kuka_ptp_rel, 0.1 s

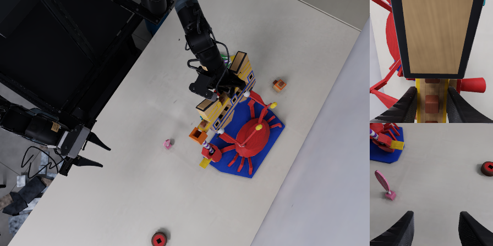R joints 13 38 -25 -1 31 2, 222 -268 220, 77 11 -63, 16 -99 2, 42. L joints -35 102 -87 18 52 52, 414 96 189, 50 -5 -86, -86 4 -51, 31. Camera 453 -195 964, -12 18 -98, 84 55 0

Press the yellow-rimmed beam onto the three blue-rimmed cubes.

R: PTP_REL {A1 0.64, A2 -0.13, A3 0.02, A4 -1.02, A5 0.11, A6 1.32}
R: GRIP(43.0)
L: PTP_REL {A1 -0.02, A2 0.02, A3 -0.04, A4 0.03, A5 0.02, A6 -0.06}
L: GRIP(0.0)
